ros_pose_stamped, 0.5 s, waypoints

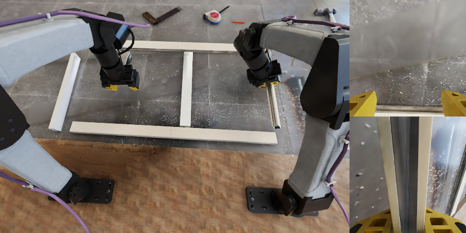R 400 -329 54, -5 -66 -75, -3 -75 66, 18. L 345 206 89, 0 0 -100, 5 -100 0, 59. Camera 51 1 566, 37 4 -93, 5 -100 -3
right_pose: {position: {x: 0.3997, y: -0.3295, z: 0.0544}, orientation: {x: 0.935, y: -0.022, z: -0.021, w: 0.354}}
right_gripper: {position: 0.0183}
left_pose: {position: {x: 0.3452, y: 0.2063, z: 0.0888}, orientation: {x: -1.000, y: -0.024, z: 0.002, w: 0.001}}
left_gripper: {position: 0.0592}

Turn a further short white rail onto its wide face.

right_pose: {position: {x: 0.4037, y: -0.3293, z: 0.0524}, orientation: {x: 0.917, y: -0.009, z: -0.009, w: 0.400}}
right_gripper: {position: 0.0000}
left_pose: {position: {x: 0.3518, y: 0.2767, z: 0.1088}, orientation: {x: -1.000, y: -0.006, z: -0.027, w: 0.003}}
left_gripper: {position: 0.0538}
